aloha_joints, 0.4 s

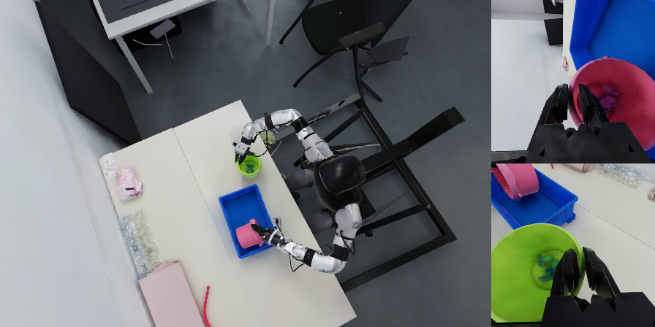R joints -39 -88 58 21 70 -9 44, 298 -274 133, 57 55 -62, 71 -70 4, 16. L joints -55 58 -70 1 28 -6 9, 340 30 139, 58 -76 -28, -14 25 -96, 16. Camera 412 123 1427, -11 -28 -95, -94 35 0
[-0.956, 1.015, -1.222, 0.017, 0.494, -0.097, 0.159, 0.19, -0.675, -1.529, 1.012, 0.375, 1.213, -0.150, 0.764, 0.20]

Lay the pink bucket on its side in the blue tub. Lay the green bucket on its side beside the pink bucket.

[-0.931, 0.932, -1.265, 0.148, 0.559, -0.120, 0.244, 0.00, -0.675, -1.529, 1.012, 0.375, 1.213, -0.150, 0.764, 0.00]
